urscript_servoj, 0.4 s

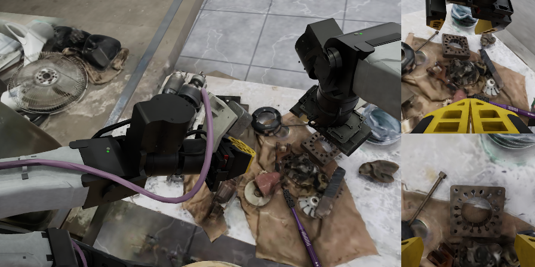R joints 31 125 106 -65 10 63, 398 -103 81, 18 -10 -98, -54 -84 -2, 78. L joints -39 80 39 9 16 -14, 278 23 143, 46 -73 -51, -66 -66 35, 0. Camera 95 -23 561, 42 30 -86, 33 -93 -16
servoj([0.5460, 2.1824, 1.8577, -1.1393, 0.1827, 1.1060]) # right
rq_move(43) # right
servoj([-0.6894, 1.4022, 0.6843, 0.1581, 0.2747, -0.2478]) # left
rq_move(255) # left

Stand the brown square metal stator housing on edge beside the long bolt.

servoj([0.5291, 2.1950, 1.8849, -1.1832, 0.1865, 1.1107]) # right
rq_move(42) # right
